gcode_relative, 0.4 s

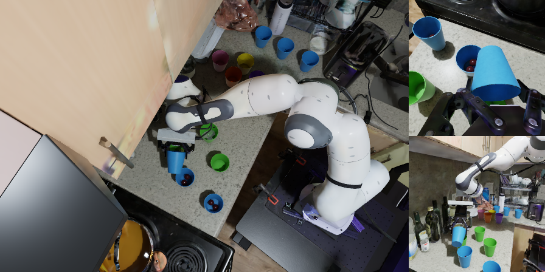R 554 223 134, -31 53 -79, 84 54 2, 78. Camera 285 389 1424, 17 -22 -96, -79 -61 0

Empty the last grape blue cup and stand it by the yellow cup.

G91 G1 X5.0 Y-6.8 Z-0.7 A13.6 B8.1 C0.1 S38.4
